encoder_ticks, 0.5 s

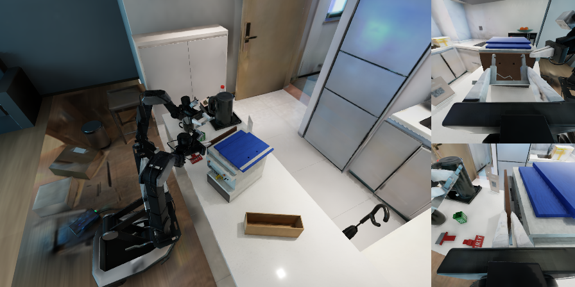R joints 50 98 -48 -36 -31 6, 353 -64 264, 92 30 -26, 31 -95 0, 10. L joints -15 109 -47 -68 -53 -2, 393 110 283, 40 -92 5, -92 -40 0, 76. Camera 87 -825 1055, 27 66 -70, 93 -38 0
2614,3160,1505,1636,1698,2114,10,1877,3286,1511,1271,1441,2029,76

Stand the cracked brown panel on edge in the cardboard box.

2615,3145,1462,1696,1695,2115,0,1877,3286,1511,1271,1441,2029,35
